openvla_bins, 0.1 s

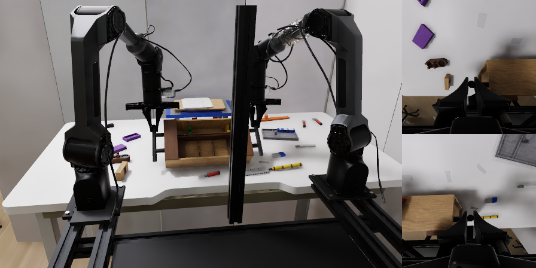R 178 -34 986, 2 96 26, 99 -5 10, 12. L -149 -20 950, 1 96 28, 99 -4 11, 12. Camera 475, 0 -92 -40

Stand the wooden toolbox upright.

127 129 133 128 128 128 25 128 129 133 128 128 128 23
